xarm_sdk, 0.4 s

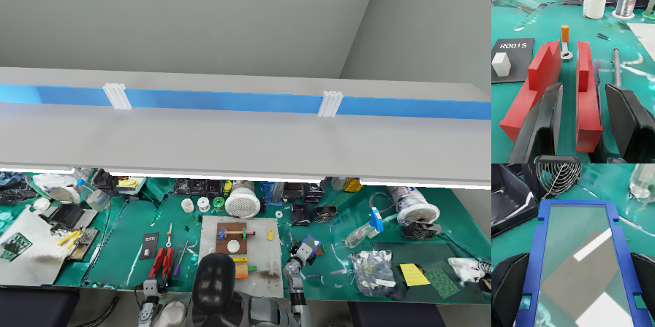R 281 -369 84, 70 -59 -39, -64 -77 3, 74. L 129 307 71, 96 6 -26, 7 -100 1, 33. Camera -48 -66 1090, 64 3 -76, 7 -100 2
right.set_servo_cartesian([281.0, -369.1, 83.7, 175.4, -66.9, -35.3])
right.set_gripper_position(770)
left.set_servo_cartesian([128.9, 306.9, 71.4, 177.3, -75.0, 6.5])
left.set_gripper_position(343)

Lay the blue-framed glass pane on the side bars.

right.set_servo_cartesian([258.8, -291.7, 98.6, 178.7, -66.9, -9.8])
right.set_gripper_position(345)
left.set_servo_cartesian([128.9, 306.7, 71.4, 177.3, -75.0, 6.6])
left.set_gripper_position(350)
